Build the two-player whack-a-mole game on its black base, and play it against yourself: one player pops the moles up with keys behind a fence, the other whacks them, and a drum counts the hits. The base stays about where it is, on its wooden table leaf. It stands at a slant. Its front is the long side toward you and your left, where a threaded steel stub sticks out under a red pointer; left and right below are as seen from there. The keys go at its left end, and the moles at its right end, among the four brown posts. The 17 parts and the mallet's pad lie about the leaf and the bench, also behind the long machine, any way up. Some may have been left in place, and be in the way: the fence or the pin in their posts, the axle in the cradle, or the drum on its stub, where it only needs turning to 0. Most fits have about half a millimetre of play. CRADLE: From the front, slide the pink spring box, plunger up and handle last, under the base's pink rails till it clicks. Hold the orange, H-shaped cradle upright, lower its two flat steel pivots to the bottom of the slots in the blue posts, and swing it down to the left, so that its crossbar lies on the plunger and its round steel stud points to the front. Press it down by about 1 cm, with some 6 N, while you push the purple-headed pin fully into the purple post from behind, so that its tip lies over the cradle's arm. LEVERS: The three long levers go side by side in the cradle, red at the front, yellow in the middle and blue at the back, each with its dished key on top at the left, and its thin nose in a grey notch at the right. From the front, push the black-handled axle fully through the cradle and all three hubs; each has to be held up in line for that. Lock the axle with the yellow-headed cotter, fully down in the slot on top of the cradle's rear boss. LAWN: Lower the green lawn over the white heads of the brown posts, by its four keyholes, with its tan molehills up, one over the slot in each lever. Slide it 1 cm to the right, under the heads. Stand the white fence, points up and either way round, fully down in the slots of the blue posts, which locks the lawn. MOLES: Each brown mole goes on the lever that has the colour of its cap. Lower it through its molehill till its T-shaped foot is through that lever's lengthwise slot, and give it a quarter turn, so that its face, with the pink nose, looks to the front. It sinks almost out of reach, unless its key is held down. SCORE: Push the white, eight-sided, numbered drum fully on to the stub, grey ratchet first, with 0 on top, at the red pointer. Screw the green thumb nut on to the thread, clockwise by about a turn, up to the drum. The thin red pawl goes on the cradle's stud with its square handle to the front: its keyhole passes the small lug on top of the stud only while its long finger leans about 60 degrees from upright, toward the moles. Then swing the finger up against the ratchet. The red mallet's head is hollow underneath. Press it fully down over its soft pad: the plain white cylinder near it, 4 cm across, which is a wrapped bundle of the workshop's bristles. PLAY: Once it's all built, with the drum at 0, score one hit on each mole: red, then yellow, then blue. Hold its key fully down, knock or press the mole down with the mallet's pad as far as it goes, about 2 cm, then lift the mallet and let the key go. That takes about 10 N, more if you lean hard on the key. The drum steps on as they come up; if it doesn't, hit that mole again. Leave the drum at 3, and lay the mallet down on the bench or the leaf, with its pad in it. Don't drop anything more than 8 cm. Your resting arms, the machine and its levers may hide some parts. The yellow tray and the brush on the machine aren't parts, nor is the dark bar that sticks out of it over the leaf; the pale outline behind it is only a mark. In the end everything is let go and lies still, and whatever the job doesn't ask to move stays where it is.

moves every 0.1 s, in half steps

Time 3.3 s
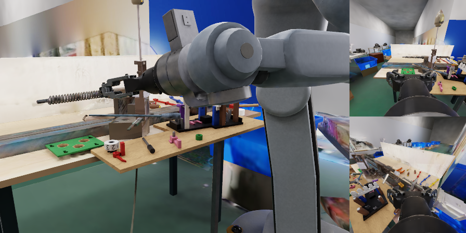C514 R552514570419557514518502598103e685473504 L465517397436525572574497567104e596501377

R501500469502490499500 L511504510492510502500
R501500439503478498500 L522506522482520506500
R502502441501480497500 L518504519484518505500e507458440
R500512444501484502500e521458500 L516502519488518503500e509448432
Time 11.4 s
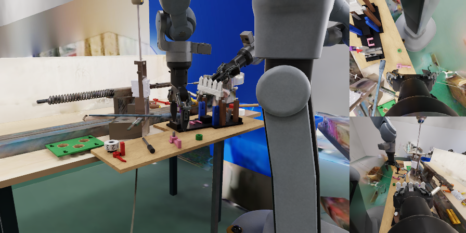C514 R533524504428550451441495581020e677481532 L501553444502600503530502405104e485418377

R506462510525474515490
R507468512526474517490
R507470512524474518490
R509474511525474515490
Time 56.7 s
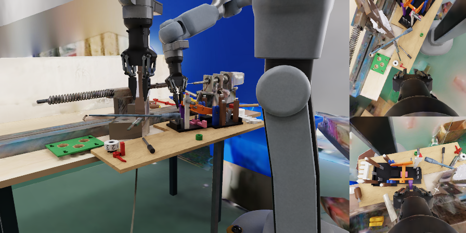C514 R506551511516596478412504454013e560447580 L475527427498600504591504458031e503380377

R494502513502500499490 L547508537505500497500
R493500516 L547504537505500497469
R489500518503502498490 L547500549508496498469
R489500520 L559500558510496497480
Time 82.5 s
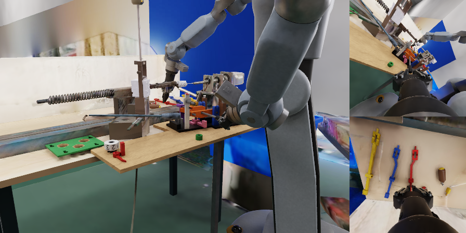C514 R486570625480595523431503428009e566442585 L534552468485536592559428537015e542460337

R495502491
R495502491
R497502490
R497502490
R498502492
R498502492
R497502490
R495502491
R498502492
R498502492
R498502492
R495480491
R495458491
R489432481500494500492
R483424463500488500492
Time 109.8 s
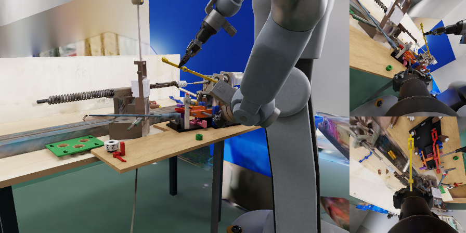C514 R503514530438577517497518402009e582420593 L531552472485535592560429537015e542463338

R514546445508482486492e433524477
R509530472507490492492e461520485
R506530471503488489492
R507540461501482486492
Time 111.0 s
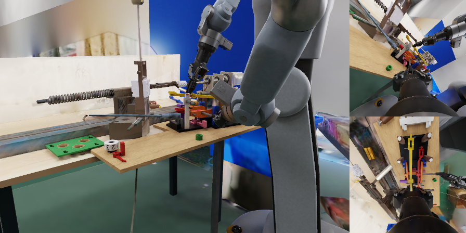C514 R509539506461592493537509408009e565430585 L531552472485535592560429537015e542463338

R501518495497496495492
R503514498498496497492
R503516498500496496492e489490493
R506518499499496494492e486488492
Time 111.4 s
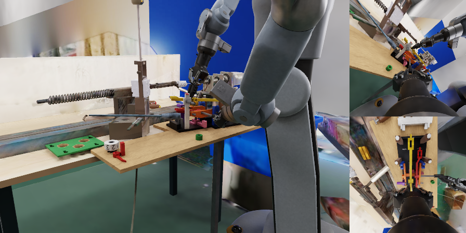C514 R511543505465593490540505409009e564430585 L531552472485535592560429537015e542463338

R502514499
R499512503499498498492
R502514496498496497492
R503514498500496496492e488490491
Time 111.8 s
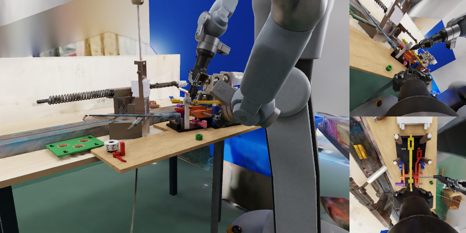C514 R511545503467594487542503410009e563430584 L531552472485535592560429537015e542463338

R503512501e485486490
R498504504
R498502504
R497500502
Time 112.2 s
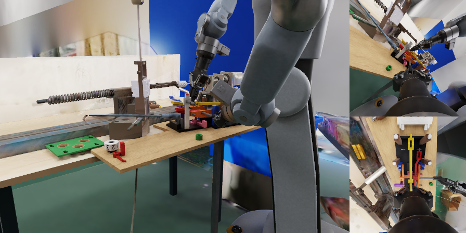C514 R512546503468594487543502410009e561429583 L531552472485535592560429537015e542463338

R498500504
R498500504
R498500504
R498500504
R498500504
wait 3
R501508502499500498492
R501514502
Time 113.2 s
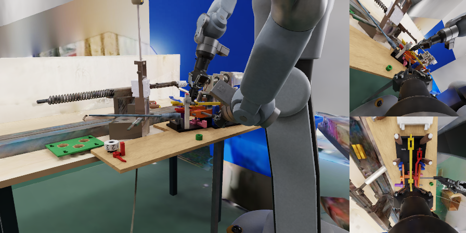C514 R511547504468594487543502410009e561429583 L531552472485535592560429537015e542463338

R501520502
R502522499
R502514499
R502512499
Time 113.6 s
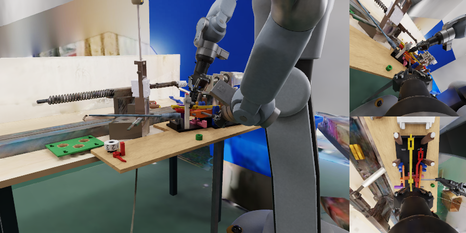C514 R511550504469594487543502410009e560430583 L531552472485535592560429537015e542463338

R501512497
R502516499
R502512496
R505510493e492502493
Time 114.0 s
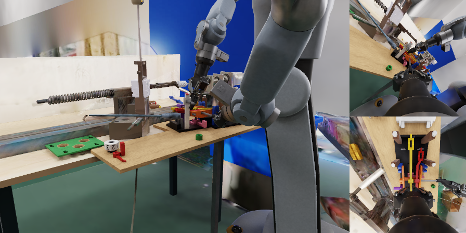C514 R512552503469594487543502410009e560432582 L531552472485535592560429537015e542463338

R503506494
hold
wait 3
L498502504
L496502509
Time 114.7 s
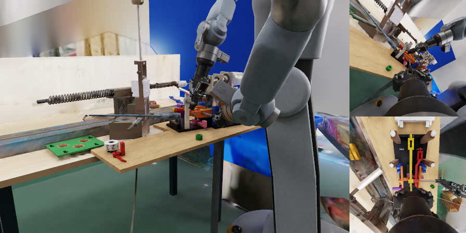C514 R512553503469594487543502410009e559432581 L531552473485535592560429537015e542463338

L494502513498500501490
L494502513
L494500513
L494502513
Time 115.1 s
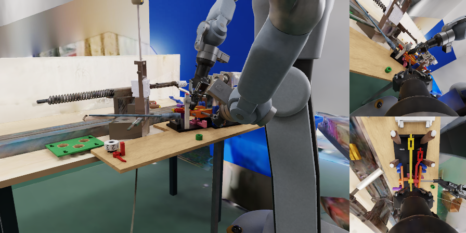C514 R512553503469594487543502410009e559432581 L530552475485536592560429537015e543465339

L494502513
L494502513
L492502514
L492502514
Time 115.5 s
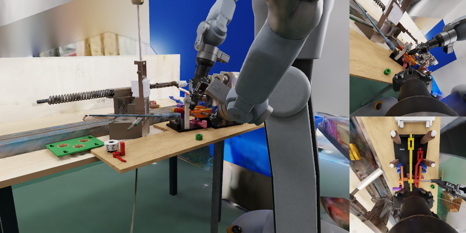C514 R512553503469594487543502410009e559432581 L529552477485536592560429537015e543467339

L495500507
L498500504
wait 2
R500500500500502500515
R500500500500502500515
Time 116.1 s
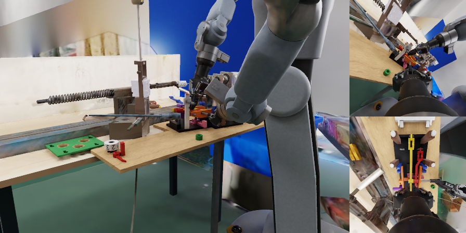C514 R512553503469594487543502410014e559432581 L528552478485536592560429537015e543467340

R502500499500500500513
R501500497500500500505
hold
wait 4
R505486501 L502500496
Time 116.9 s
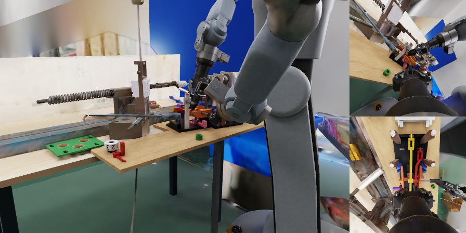C514 R512553503469594488542502409023e559431582 L528552478485536592560429537015e543468340

R509472504 L505500493
R510462508 L505500493
R508462509 L503500494
R504458530503508501500
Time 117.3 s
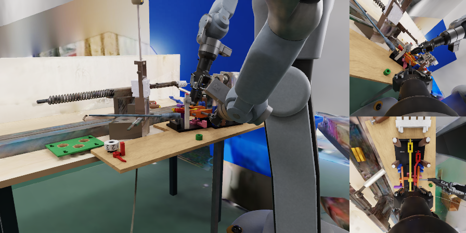C514 R514546505469594488541502409023e562427584 L529552478485536592560429537015e543467340

R501456553507518500500
R499462549507518500500
R498464548505518501500
R497462558505522501500
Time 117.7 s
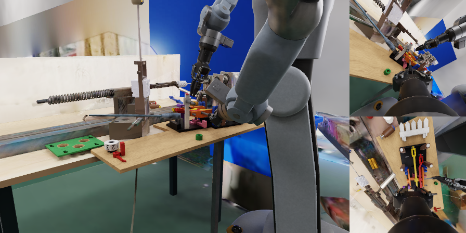C514 R515539513468595496531506405023e567422587 L529552477485536592560429537015e543467339

R496458565507522500500
R497472539505514501500
R495474542505514501506
R497470555505520501506
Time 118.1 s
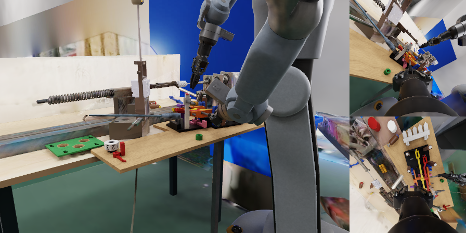C514 R515532525468595505516511402026e574418589 L529552477485536592560429537015e543467339

R492462570509524504505
R495476540505514501500
R494478541504514502500
R493474560506520503500
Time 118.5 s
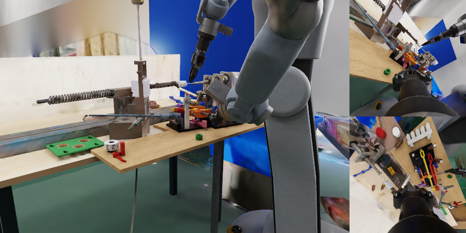C514 R515527534468594513503515401029e579415591 L529552477485536592560429537015e543467339

R489466573509524504500
R494478545506514503500
R489482548506514506500e529506511
R487480561506518506500e538510513
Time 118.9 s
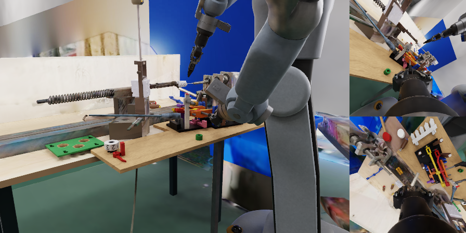C514 R514522545467592522491520402029e585413592 L529552477485536592560429537015e543467339

R484478572504522507500
R489484548503514505500
R485490550501514506500
R481494562499516510500
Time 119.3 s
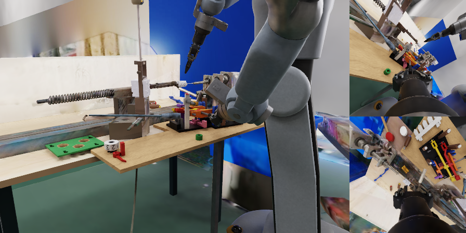C514 R512519555466590527479521404029e591414594 L529552477485536592560429537015e543467339

R475494577500520512500
R488498551500512507500
R487506549498512508500e533520509
R483512563494514510500
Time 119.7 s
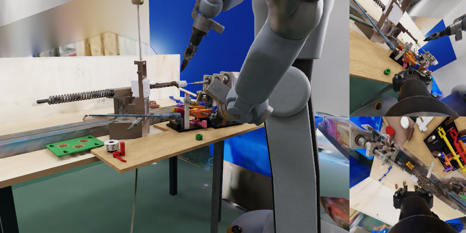C514 R508520566462588529469518407029e598417596 L529552477485536592560429537015e543467339

R481514574493518511500
R488508551497512506500
R490512550497512506500
R487516561493516508500
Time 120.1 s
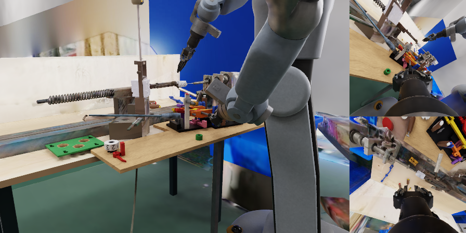C514 R505522576459587529460512409029e603420597 L529552477485536592560429537015e543467339

R486520580493520508500
R492514553496512505500
R495516554496514505500e517520502
R492522562494516506500e517524502
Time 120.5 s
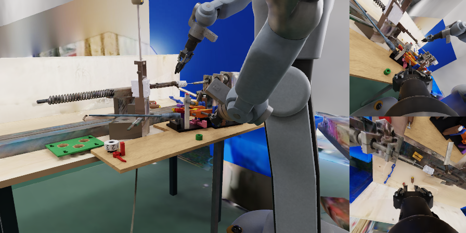C514 R503526587459586530450506413029e606422597 L529552477485536592560429537015e543467339

R493524578494520506500
R494514552496514505500
R494514552495514503500
R492522562495516503500
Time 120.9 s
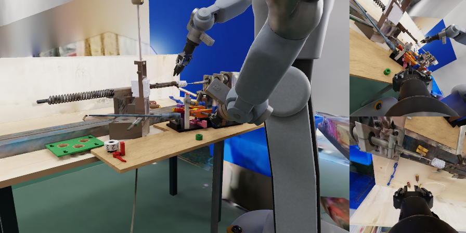C514 R502530597459586531441501419029e608425597 L529552477485536592560429537015e543467339

R491524579496520505500
R494516550497514502500
R496518549498514501500
R492524558497516502500e491522501
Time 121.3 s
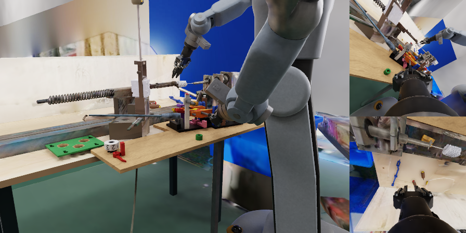C514 R500534608461586533433498426029e606427597 L529552477485536592560429537015e543467339

R495530575497520502500e491526501
R498520552498514501500
R498520548500514500500
R496528556498518501500
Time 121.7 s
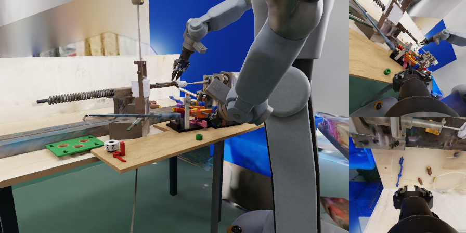C514 R500539618465586536425497434029e603430597 L529552477485536592560429537015e543467339

R496534569498520501500
R499522549500514500500
R499526547502514499500
R501538553502516499500
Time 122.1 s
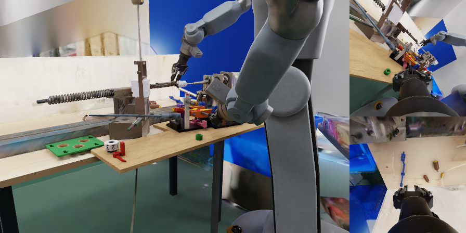C514 R499545627469587540418497443029e598433597 L529552477485536592560429537015e543467339

R505546564503518498500
R504528546503512498500
R502528536503510498500e484528496
R503534533504512500500e483532494
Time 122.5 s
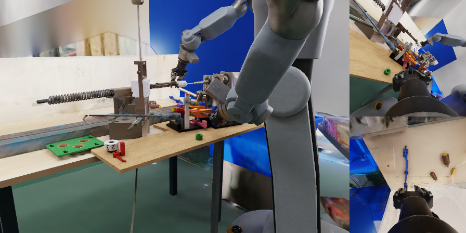C514 R499552635474586544413499451029e593438596 L529552477485536592560429537015e543467339

R509540532505512497500
R506530526503508498500
R503518521502506499500
R506516518
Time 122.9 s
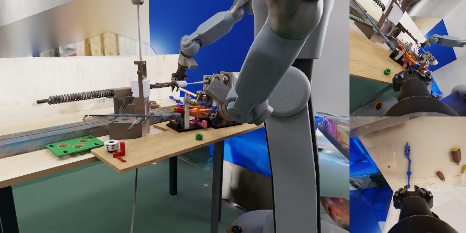C514 R500557639477585547411501455029e590442595 L529552477485536592560429537015e543467339

R503514512502504499500
R502514511
R501514509503502498500
R503512512
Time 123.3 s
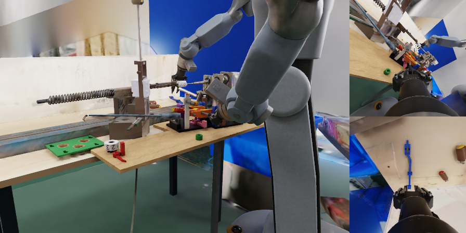C514 R500559641479585548410502457029e588443594 L529552477485536592560429537015e543467339

R503514510502502499500
R506512510
R503508505
R502502503
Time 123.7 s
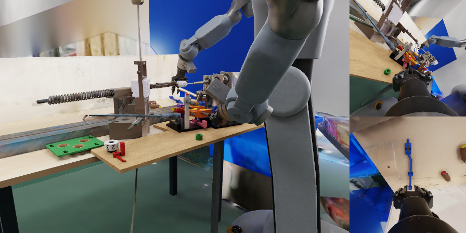C514 R501561642480585549409503458029e587445593 L529552477485536592560429537015e543467339

hold
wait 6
R497514506502502503500
R495526512
R496530509502500503500
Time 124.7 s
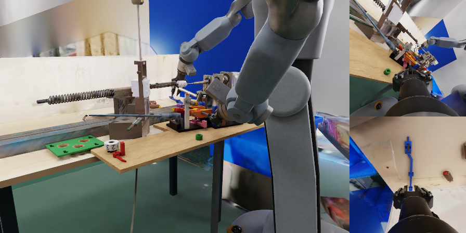C514 R500565643478584550409501459029e586446593 L529552477485536592560429537015e543467339

R494522510
R498516508
R496512505
R495512503
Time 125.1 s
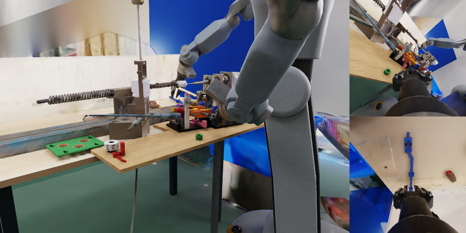C514 R499568645477583551409500459029e584449592 L529552477485536592560429537015e543467339

R496514505
R496514505
R496512505
R497508502500500500471
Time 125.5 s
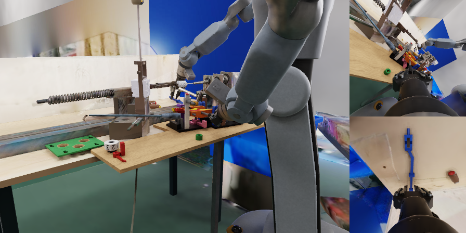C514 R499570647477583551409501459024e582450591 L529552477485536592560429537015e543467339

R499504498500500500471
R498502497500500500481
R498502497500500500492
R498502497500500500493
R498502497500500500493
R498502497
R500502496
hold
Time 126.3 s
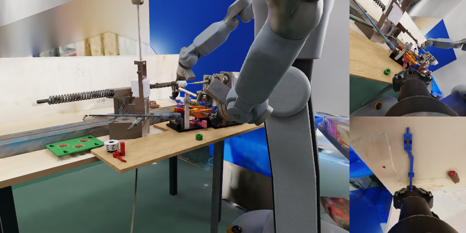C514 R499570647477583551409500459009e582450591 L529552477485536592560429537015e543467339

hold
R501480497
R501458497
R487430482500496500492
R475418466499494498492
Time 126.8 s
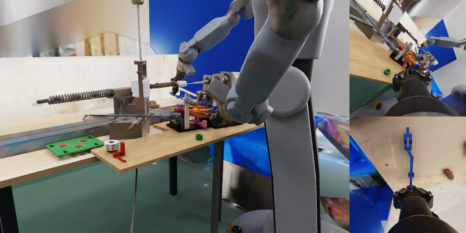C514 R498562644478583551409502458009e585445593 L529552477485536592560429537015e543467339

R463410441497492499492
R462404432497492499492
R467404427496490498492
R469406423495490499492e520474507
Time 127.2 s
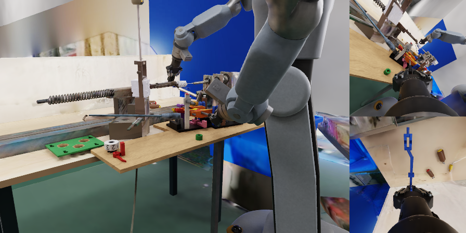C514 R492544631478585548412503453009e587437594 L529552477485536592560429537015e543467339

R473408421496490500492e522480506
R476412419496490500492
R480418410496486500492
R483418408495482503492
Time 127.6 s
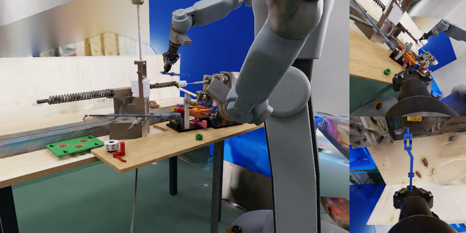C514 R488527614474587543416502446009e590432595 L529552477485536592560429537015e543467339

R493426405495476503492
R496430403495470503492
R500446412496470505492e539498507
R503458426497474506492e538506506
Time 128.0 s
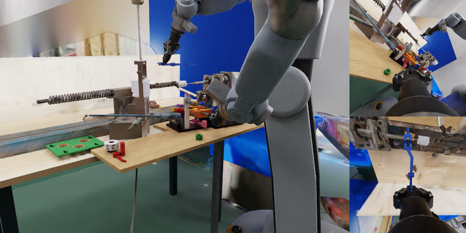C514 R488516597465587534428498430009e596429597 L529552477485536592560429537015e543467339

R511468431496476505492
R504478456498484504492
R503478457499484505492
R509478444499478505492
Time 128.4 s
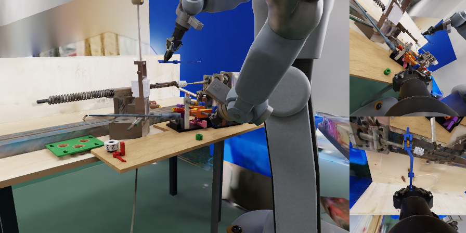C514 R489512587459587527438495421009e601429597 L529552477485536592560429537015e543467339

R510474434499474505492
R511478431501474506492
R513484430502474508492
R514488429501474506492e524510502
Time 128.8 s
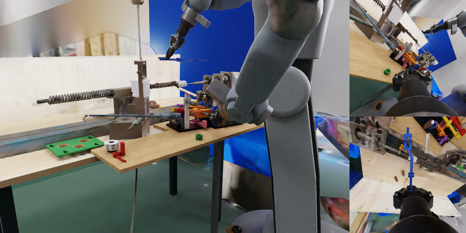C514 R491509574451585520454494411009e605429598 L529552477485536592560429537015e543467339

R515494431501474506492e519512501
R514496429501474506492
R518500427503474505492
R517504425505476504492
